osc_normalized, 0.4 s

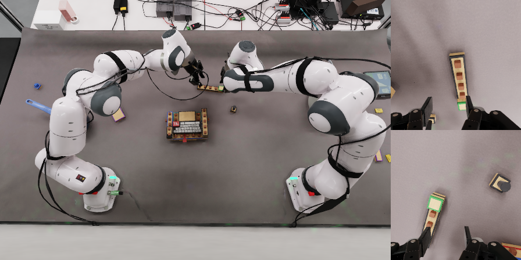R 498 -109 122, 5 18 -98, -98 -18 -8, 52. L 544 7 107, -13 -43 -90, 97 -26 -1, 52. Camera -154 26 1214, 34 1 -94, 1 -100 -1

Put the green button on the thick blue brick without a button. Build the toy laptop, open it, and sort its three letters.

[0.119, -0.074, -0.149, 0.028, 0.078, -0.245, -0.17, 0.006, -0.114, -0.138, -0.033, 0.021, 0.091, -0.17]
